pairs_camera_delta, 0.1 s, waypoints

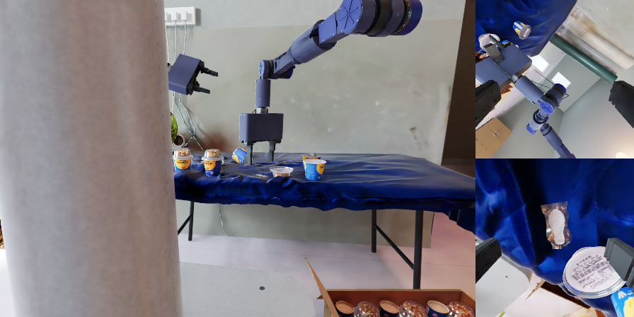R 76 1 843, -1 98 19, 83 -10 54, 82. L -100 -281 948, 95 30 -6, 29 -85 44, 81. Camera 217, 0 -98 -18

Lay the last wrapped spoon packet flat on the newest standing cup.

R: position x=+1 y=+6 z=+0 rotation rx=+0.0 ry=-0.4 rz=+0.0 grip=-6 | L: position x=+0 y=+0 z=+0 rotation rx=-0.1 ry=+0.5 rz=+0.4 grip=+1
